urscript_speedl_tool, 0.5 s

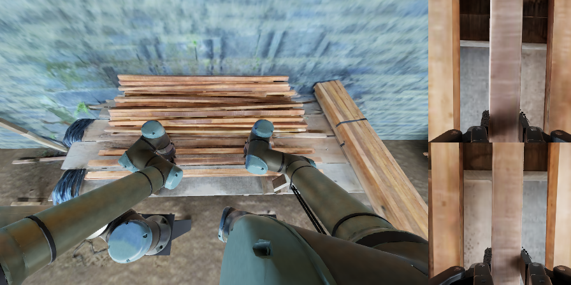R 182 716 288, 0 100 -1, 2 -1 -100, 31. L -228 717 282, 0 100 0, -2 0 100, 32. Camera 826, 0 87 49, 100 0 0

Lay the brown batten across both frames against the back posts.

speedl(in_tool([0.004, -0.120, -0.081, 0.00, 0.00, 0.00]), a=5) # right
rq_move(254) # right
speedl(in_tool([-0.004, 0.122, -0.082, 0.00, 0.00, 0.00]), a=5) # left
rq_move(254) # left
